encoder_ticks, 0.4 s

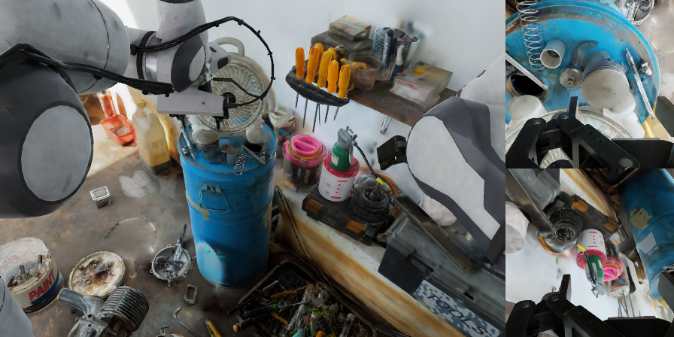R joints -2 -63 -9 -161 -2 127 -9, 351 -300 739, 49 3 -87, -2 100 2, 88. L joints -7 5 -8 -114 3 133 -13, 617 95 638, 24 -4 -97, 8 100 -2, 79. Camera -110 5 1150, 74 -4 -67, -3 -100 2
2023,1327,1948,220,2020,3493,1944,88,1967,2104,1957,751,2086,3565,1899,79

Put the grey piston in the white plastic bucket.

2023,1327,1948,220,2020,3493,1944,88,1956,2142,1956,802,2112,3542,1868,79
